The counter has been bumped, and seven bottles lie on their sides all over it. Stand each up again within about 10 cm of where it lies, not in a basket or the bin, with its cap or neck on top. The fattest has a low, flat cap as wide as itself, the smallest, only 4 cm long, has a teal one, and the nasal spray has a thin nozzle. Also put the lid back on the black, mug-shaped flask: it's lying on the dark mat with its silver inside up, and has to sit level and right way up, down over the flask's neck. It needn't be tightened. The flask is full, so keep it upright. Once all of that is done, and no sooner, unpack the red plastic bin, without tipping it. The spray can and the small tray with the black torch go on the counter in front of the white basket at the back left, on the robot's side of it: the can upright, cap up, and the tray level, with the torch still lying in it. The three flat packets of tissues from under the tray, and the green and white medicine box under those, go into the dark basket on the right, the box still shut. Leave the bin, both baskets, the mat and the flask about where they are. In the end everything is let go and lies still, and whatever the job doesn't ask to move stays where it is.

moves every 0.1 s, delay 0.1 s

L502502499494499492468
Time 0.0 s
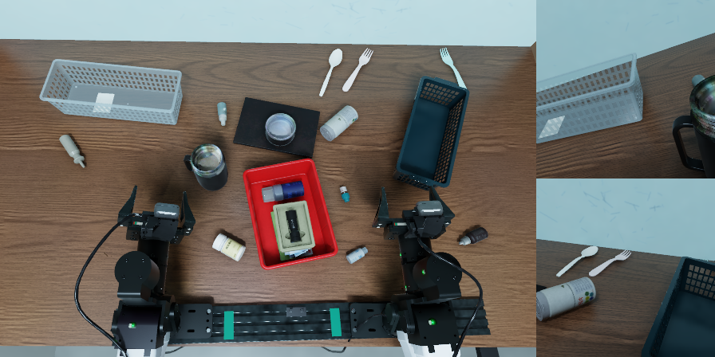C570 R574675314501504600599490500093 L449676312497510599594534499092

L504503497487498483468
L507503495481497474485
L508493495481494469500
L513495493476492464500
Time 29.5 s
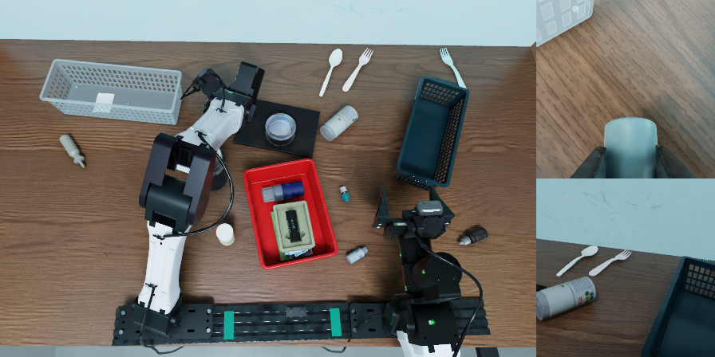C570 R574675314501504600599490500093 L467709383458575551566486574022

L522492486492467444500
L523489487492464446500
L524495486490461453500
L524504481486461459500
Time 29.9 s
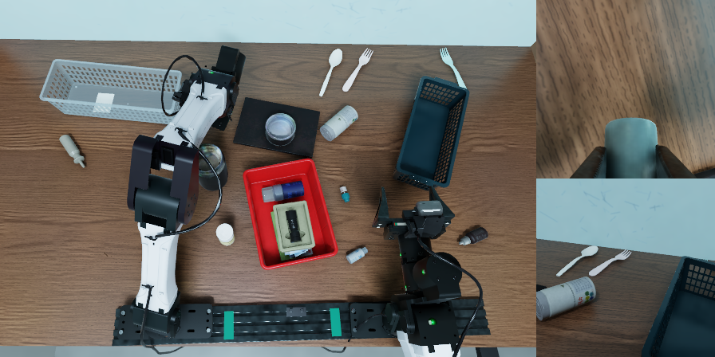C570 R574675314501504600599490500093 L470709375486594531527474593022

L521505480486467463500
L516504480487472465500
L508503486490480465500
L504501491493486466500
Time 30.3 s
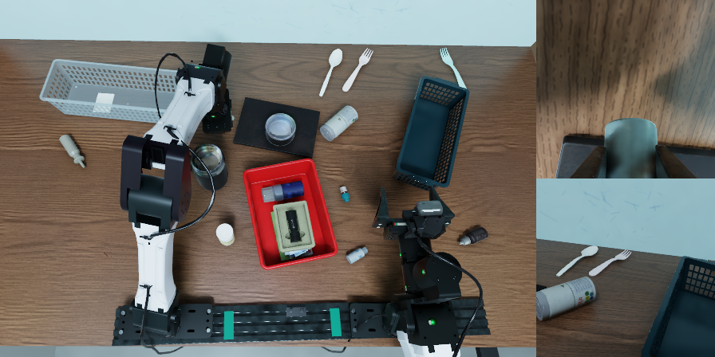C570 R574675314501504600599490500093 L474710368510598517488484598022

L502497496497490466500
L503495496499492466500
L501493495500493467500
L500491495500494468500
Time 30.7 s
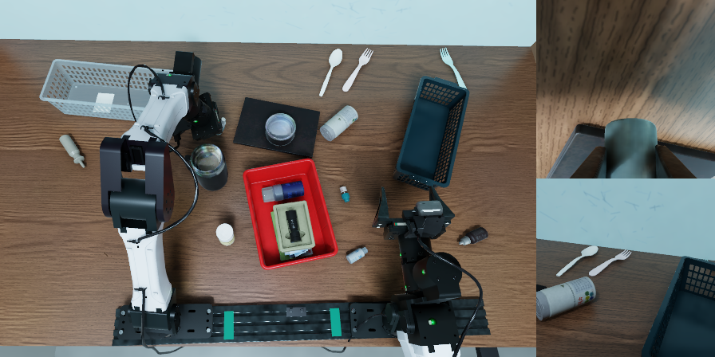C570 R574675314501504600599490500093 L471711366535592518471492595022

L498493495501496472500
L497496496502496475500
L498509496500497482500
L498520495497498487500
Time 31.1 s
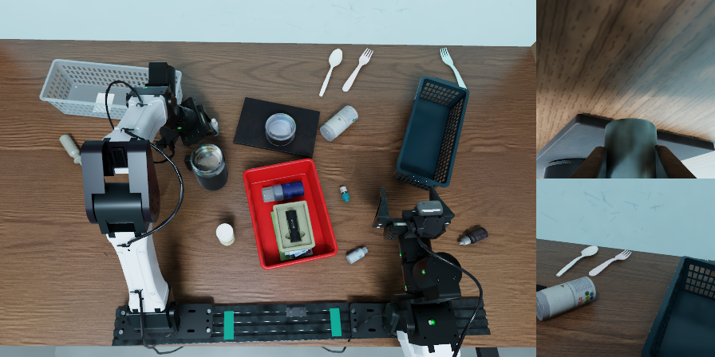C570 R574675314501504600599490500093 L468712365553582523464497593022

L503520496498501493500
L507520497498503498500
L506519496498503498500
L503518497497502498500
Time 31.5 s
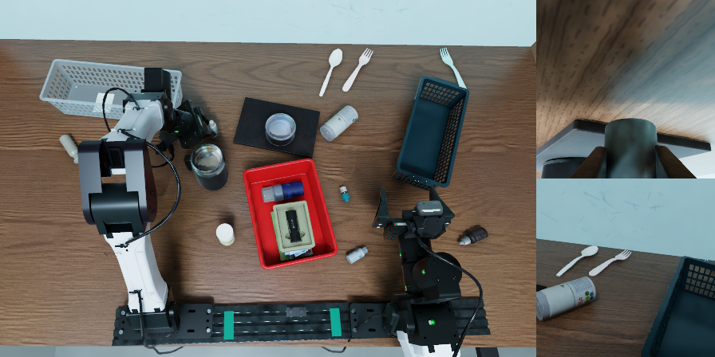C570 R574675314501504600599490500093 L467713365556579525463497593022

L504518496497502498500
L504518496497502498500
L504518496496502498500
L504517496496502498500
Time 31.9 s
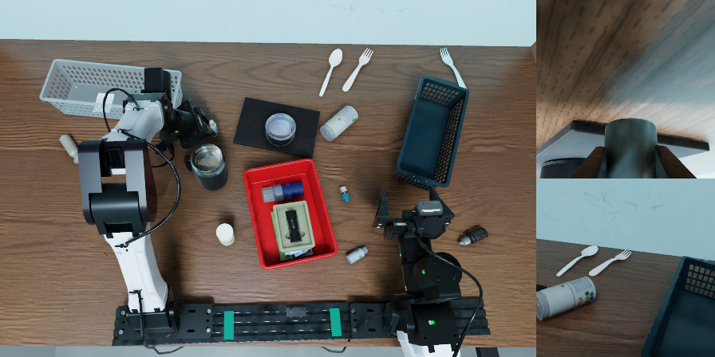C570 R574675314501504600599490500093 L467714365556579525463497593022

L503514496497502498500
L503506498499502498500
L503500500
L503499500
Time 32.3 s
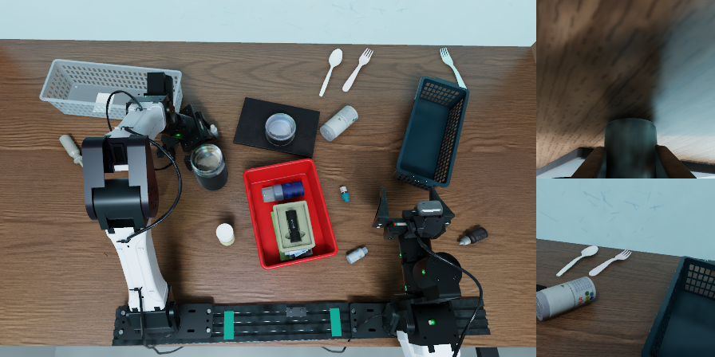C570 R574675314501504600599490500093 L468718364556580522464499593022

L502499500
hold
hold
hold
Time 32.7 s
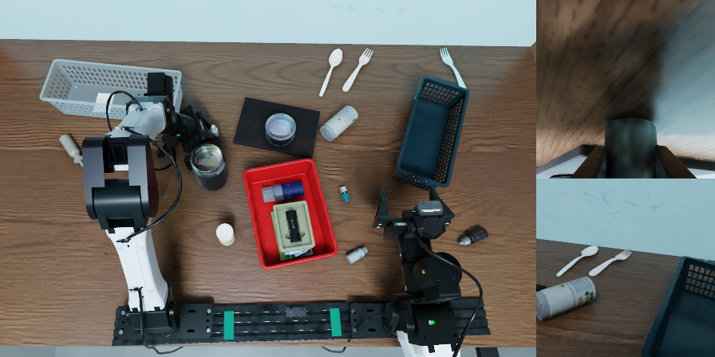C570 R574675314501504600599490500093 L468718364557579522464500593022

hold
hold
L500500501500500500526
L500500501500500500526
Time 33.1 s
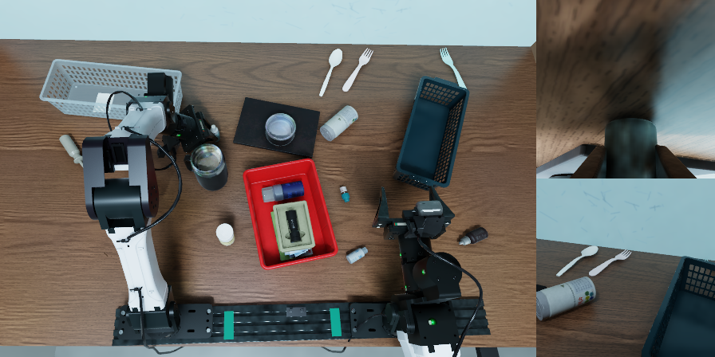C570 R574675314501504600599490500093 L468718364558579522465500594033

L500499501500500500515
hold
L500499502
L500499502
